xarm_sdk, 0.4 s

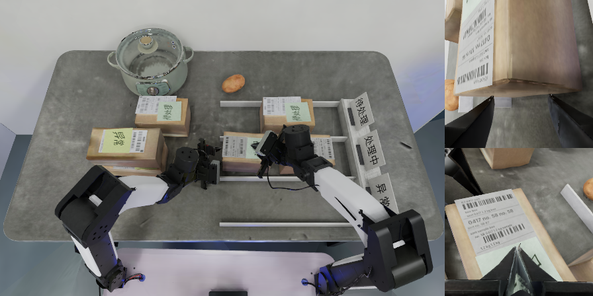R 372 -91 119, 49 61 -62, 85 -48 20, 0. L 369 19 49, 62 -59 -53, -65 0 -76, 50. Camera -15 0 902, 44 1 -90, 3 -100 0
right.set_servo_cartesian([372.4, -90.8, 119.0, 162.2, -49.3, 74.0])
right.set_gripper_position(0)
left.set_servo_cartesian([368.7, 19.4, 49.1, -124.6, -22.2, -119.0])
left.set_gripper_position(483)

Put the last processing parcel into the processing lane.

right.set_servo_cartesian([371.6, -86.7, 119.5, 162.3, -49.1, 73.4])
left.set_servo_cartesian([368.6, 25.8, 56.8, -124.5, -22.3, -118.9])
left.set_gripper_position(486)
